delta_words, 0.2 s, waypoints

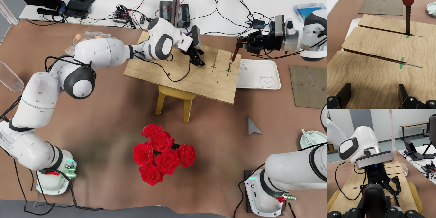R 364 772 721, -93 30 22, 27 12 96, 32. L 225 939 763, 74 67 0, -1 0 -100, 71. Camera 1196, 2 90 44, 100 -2 0

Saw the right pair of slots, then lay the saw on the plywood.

R right 6 down 16 away 2 tipnear 1 tipright 1 close 32 L left 2 down 14 away 3 tipleft 1 close 1
